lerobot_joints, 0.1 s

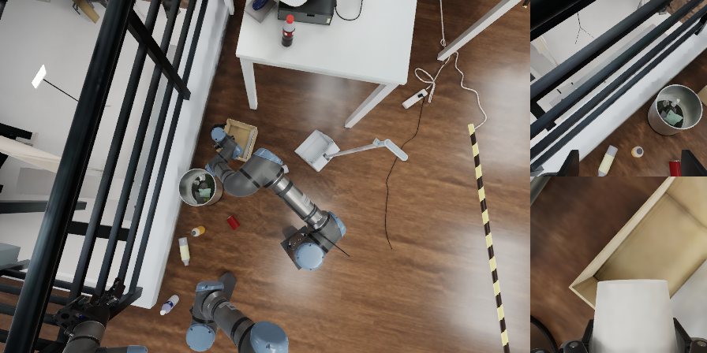R joints -78 -165 -71 -32 89 21, 755 -264 240, 5 -1 -100, -17 -99 0, 64. L joints -44 -53 -110 -87 69 42, 374 338 976, 49 0 -87, 0 -100 0, 88. Camera 302 -260 1837, 8 -6 -99, -58 -82 0
{"right_j1.pos": -78.3, "right_j2.pos": -164.7, "right_j3.pos": -71.1, "right_j4.pos": -31.5, "right_j5.pos": 89.1, "right_j6.pos": 21.2, "right_grip.pos": 73, "left_j1.pos": -43.5, "left_j2.pos": -52.8, "left_j3.pos": -109.5, "left_j4.pos": -86.6, "left_j5.pos": 69.0, "left_j6.pos": 42.0, "left_grip.pos": 100}

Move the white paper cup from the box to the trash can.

{"right_j1.pos": -73.6, "right_j2.pos": -158.2, "right_j3.pos": -77.0, "right_j4.pos": -32.2, "right_j5.pos": 89.0, "right_j6.pos": 23.9, "right_grip.pos": 27, "left_j1.pos": -43.5, "left_j2.pos": -52.8, "left_j3.pos": -109.5, "left_j4.pos": -86.6, "left_j5.pos": 69.0, "left_j6.pos": 42.0, "left_grip.pos": 100}
